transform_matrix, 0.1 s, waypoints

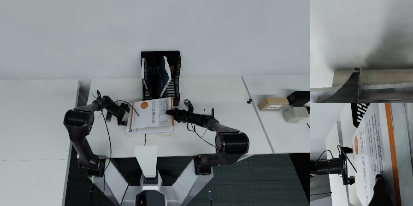R 265 -122 131, 42 77 -48, -11 -48 -87, 40. L 289 138 31, -5 -46 -88, 100 -9 -1, 87. Camera -157 -16 976, 51 -2 -86, -2 -100 1
right matrix: 0.900 -0.110 0.423 0.265 -0.420 -0.484 0.768 -0.122 0.120 -0.868 -0.481 0.131; gripper: 0.040
left matrix: 0.078 0.996 -0.049 0.289 0.881 -0.092 -0.465 0.138 -0.467 -0.007 -0.884 0.031; gripper: 0.087

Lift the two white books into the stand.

right matrix: 0.917 -0.064 0.393 0.261 -0.380 -0.432 0.818 -0.102 0.117 -0.900 -0.421 0.161; gripper: 0.000
left matrix: 0.078 0.994 -0.073 0.283 0.864 -0.104 -0.493 0.126 -0.498 -0.024 -0.867 0.035; gripper: 0.086
